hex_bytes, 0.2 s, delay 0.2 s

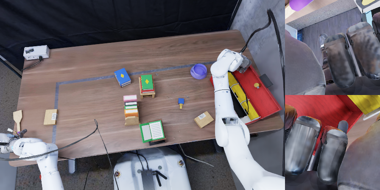R 499 923 606, 3 100 -8, -95 0 -33, 54, tips -57 -134 241, -55 -199 241, -25 -147 137, -3 -149 134, 15 -155 126. L -652 991 250, -11 96 25, -95 -3 -30, 81, tips -83 120 228, -86 217 227, -35 153 129, -16 156 127, 5 164 120. Camera 1038, 0 90 44, 100 0 0

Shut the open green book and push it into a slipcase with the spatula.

80380680A8008008006AB8008008008008008008008008008008008008008008007FD80C7FD7FB8028041BA800800800800800800800800800800800800800800800
